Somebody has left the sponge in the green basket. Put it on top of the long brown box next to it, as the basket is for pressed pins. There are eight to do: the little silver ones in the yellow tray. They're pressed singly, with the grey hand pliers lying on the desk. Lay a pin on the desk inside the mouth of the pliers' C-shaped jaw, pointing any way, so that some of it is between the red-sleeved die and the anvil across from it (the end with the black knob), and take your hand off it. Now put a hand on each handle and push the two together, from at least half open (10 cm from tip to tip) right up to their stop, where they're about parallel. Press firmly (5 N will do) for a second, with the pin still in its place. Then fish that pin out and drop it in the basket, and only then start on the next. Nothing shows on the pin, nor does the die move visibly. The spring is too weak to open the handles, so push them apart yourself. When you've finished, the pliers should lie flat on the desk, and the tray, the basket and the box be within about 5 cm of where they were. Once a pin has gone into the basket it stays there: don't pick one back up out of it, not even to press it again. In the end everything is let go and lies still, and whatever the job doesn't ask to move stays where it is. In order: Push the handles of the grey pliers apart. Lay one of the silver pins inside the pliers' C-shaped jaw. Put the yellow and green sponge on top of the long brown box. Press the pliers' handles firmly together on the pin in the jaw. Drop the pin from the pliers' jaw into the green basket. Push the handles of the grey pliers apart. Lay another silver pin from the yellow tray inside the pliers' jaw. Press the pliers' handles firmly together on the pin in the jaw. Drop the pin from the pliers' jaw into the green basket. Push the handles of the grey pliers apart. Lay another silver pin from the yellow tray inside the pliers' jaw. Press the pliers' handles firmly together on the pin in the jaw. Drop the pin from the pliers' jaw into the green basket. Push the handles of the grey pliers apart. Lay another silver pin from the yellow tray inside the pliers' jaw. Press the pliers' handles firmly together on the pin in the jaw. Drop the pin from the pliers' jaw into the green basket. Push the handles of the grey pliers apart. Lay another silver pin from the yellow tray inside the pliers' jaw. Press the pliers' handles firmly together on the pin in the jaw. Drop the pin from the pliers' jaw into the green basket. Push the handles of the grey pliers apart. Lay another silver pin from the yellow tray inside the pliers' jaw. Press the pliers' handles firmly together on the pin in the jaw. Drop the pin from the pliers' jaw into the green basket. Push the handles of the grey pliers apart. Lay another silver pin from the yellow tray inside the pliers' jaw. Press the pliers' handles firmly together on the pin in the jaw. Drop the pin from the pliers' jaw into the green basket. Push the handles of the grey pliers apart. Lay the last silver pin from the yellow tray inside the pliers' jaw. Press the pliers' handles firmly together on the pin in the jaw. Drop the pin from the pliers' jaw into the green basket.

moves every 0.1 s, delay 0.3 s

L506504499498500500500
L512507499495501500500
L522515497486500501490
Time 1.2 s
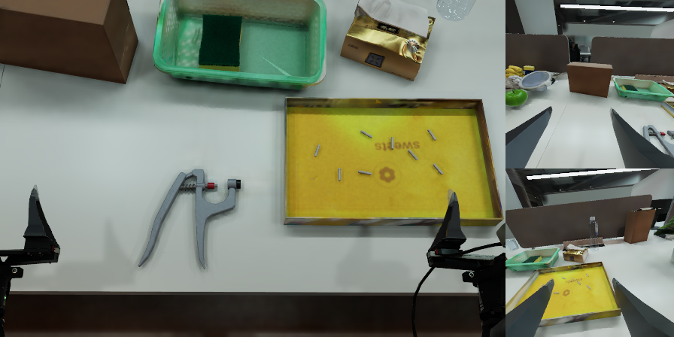C567 R576674309504506600599513495086 L423672313500504600600497500085

L531520496480500501490
L534523494473500502487
L533524494470499503492
L534523495468499502488
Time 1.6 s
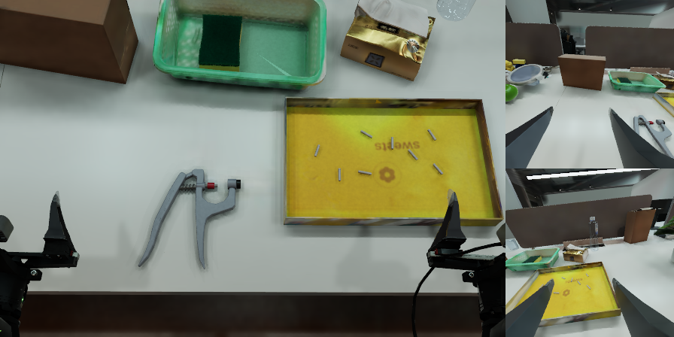C567 R576674309504506600599513495086 L432677312506516599600497495080

L534524495466500502492
L534524494465501501488
L536525492465502501492
L539527491465502501488
